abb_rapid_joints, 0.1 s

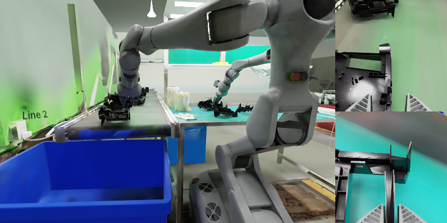R joints -9 -9 -89 -43 85 -42 -19, 791 -38 32, 62 10 -78, 39 -90 20, 15. L joints 153 21 -74 -122 -47 38 -35, 239 653 121, 77 12 -63, 15 -99 0, 41. Camera -617 553 242, 98 -11 -19, -12 -99 0
T_ROB_R: MoveAbsJ [-9.0,-9.2,-89.0,-43.4,84.6,-41.9,-18.6], vmax, fine, tool0;
T_ROB_R: g_MoveTo 14.9;
T_ROB_L: MoveAbsJ [152.9,20.8,-74.3,-121.6,-47.5,37.8,-35.1], vmax, fine, tool0;
T_ROB_L: g_MoveTo 41.1;

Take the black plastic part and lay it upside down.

T_ROB_R: MoveAbsJ [-9.1,-9.2,-88.9,-43.4,84.7,-41.8,-18.7], vmax, fine, tool0;
T_ROB_R: g_MoveTo 0.0;
T_ROB_L: MoveAbsJ [152.8,20.8,-74.3,-121.6,-47.5,37.8,-35.2], vmax, fine, tool0;
T_ROB_L: g_MoveTo 42.1;
